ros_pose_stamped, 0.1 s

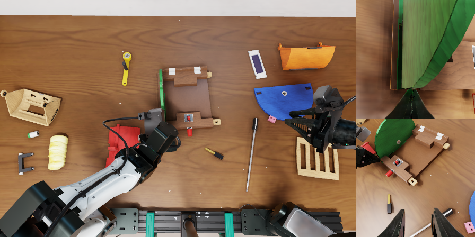R 251 -243 232, 46 71 -54, 74 -64 -22, 23. L 271 79 39, 61 -18 -77, 6 -96 27, 0. Camera 63 34 786, 32 0 -95, 1 -100 0
right_pose: {position: {x: 0.2512, y: -0.2434, z: 0.2319}, orientation: {x: -0.819, y: -0.315, z: -0.389, w: 0.281}}
right_gripper: {position: 0.0233}
left_pose: {position: {x: 0.2710, y: 0.0789, z: 0.0394}, orientation: {x: 0.937, y: 0.073, z: 0.318, w: 0.121}}
left_gripper: {position: 0.0000}

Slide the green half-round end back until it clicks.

right_pose: {position: {x: 0.2513, y: -0.2434, z: 0.2320}, orientation: {x: -0.818, y: -0.315, z: -0.389, w: 0.281}}
right_gripper: {position: 0.0223}
left_pose: {position: {x: 0.2737, y: 0.0818, z: 0.0396}, orientation: {x: 0.935, y: 0.077, z: 0.327, w: 0.112}}
